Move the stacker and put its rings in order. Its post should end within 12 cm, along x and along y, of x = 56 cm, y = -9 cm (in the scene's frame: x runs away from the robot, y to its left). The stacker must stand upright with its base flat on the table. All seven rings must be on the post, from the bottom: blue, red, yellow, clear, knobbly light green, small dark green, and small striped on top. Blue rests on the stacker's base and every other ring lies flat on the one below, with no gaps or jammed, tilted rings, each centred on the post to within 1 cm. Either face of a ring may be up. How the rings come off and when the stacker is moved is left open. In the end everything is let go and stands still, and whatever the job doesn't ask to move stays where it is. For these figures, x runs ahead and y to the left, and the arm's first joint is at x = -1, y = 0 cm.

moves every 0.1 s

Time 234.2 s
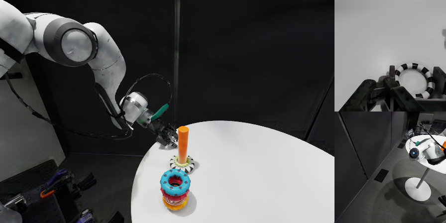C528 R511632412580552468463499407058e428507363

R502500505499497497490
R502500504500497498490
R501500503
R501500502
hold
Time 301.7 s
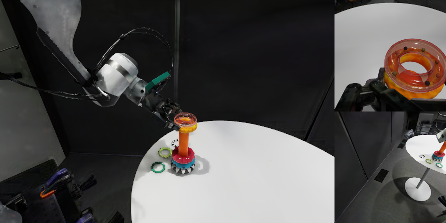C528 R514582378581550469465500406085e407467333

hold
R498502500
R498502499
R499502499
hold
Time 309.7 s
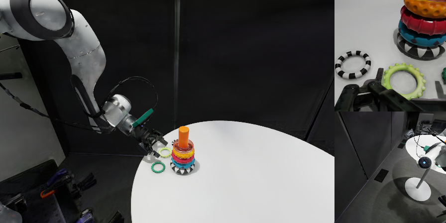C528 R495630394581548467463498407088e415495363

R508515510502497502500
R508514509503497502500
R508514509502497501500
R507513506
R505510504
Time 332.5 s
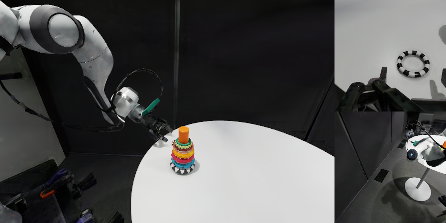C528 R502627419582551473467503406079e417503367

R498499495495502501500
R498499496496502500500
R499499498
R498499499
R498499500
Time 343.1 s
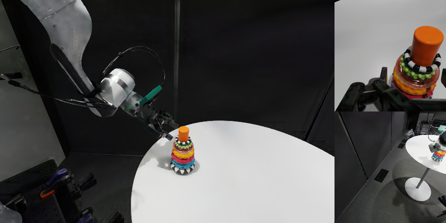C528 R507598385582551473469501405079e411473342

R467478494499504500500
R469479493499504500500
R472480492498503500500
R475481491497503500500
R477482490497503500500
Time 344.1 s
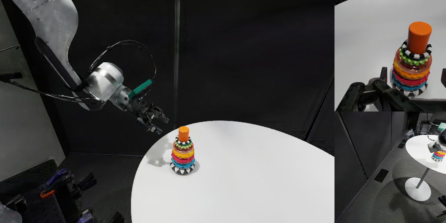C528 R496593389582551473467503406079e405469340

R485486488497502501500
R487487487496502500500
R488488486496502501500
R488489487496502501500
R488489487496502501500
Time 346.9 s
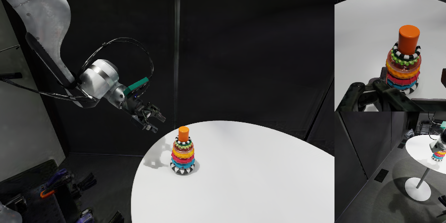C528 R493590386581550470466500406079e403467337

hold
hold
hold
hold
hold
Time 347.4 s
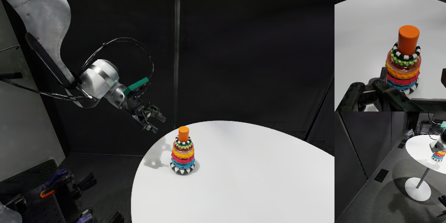C528 R493590386581550470465500406079e403467337

hold
hold
hold
hold
hold
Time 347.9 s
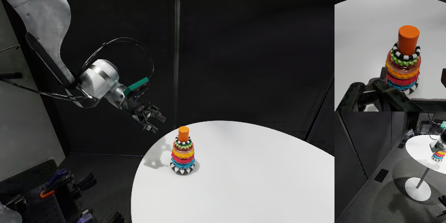C528 R493590386581550470465500406079e403467337

done
